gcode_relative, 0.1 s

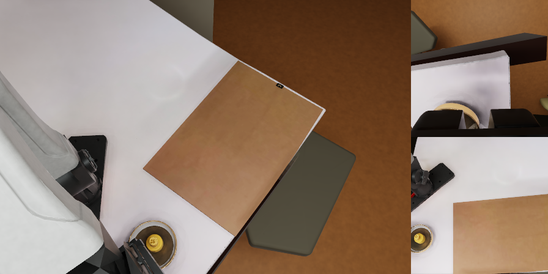R 93 -119 26, 7 8 -99, -80 -59 -10, 4. Camera 194 -181 536, 3 45 -89, 100 -6 1

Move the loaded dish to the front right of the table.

G91 G1 X-0.1 Y0.4 Z-1.0 A0.1 B0.1 C0.0 S0.0
